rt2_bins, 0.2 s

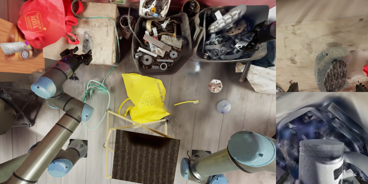R 819 -541 151, 0 0 -100, -96 27 0, 78. L 702 349 205, 67 -12 -73, 17 98 0, 72. Camera 560 18 864, -10 3 -99, 8 -100 -3

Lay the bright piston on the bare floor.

0 128 127 119 128 128 128 28 128 128 128 128 128 128 44
